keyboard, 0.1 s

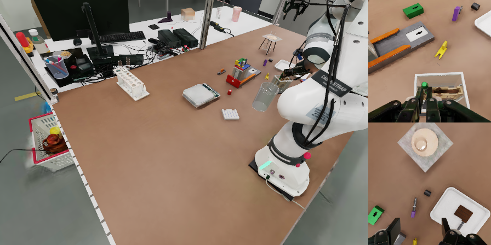R 766 361 1340, 0 100 0, 99 0 -17, 66. L 654 546 907, -15 78 61, 98 2 21, 10. Camera 672, 6 75 66, 100 -8 0

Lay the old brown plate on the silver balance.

L> r8 x10
